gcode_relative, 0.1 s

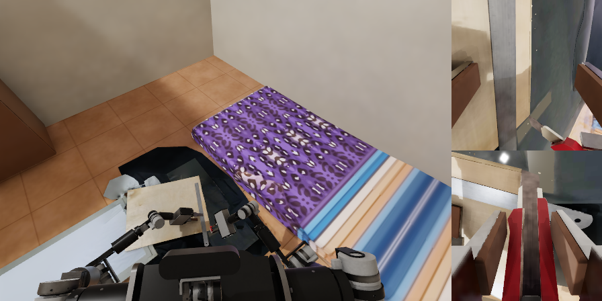R 370 12 81, 4 55 -83, -93 -28 -24, 27. L 461 106 53, 15 -77 -62, 11 -61 79, 59. Camera -41 -53 1352, 62 -3 -79, -7 -100 -2

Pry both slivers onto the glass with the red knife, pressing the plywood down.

T1 G91 G1 X1.8 Y0.0 Z0.2 A0.0 B-0.9 C0.0 S0.4
T2 G91 G1 X0.0 Y0.0 Z0.0 A0.0 B0.0 C0.0 S59.9
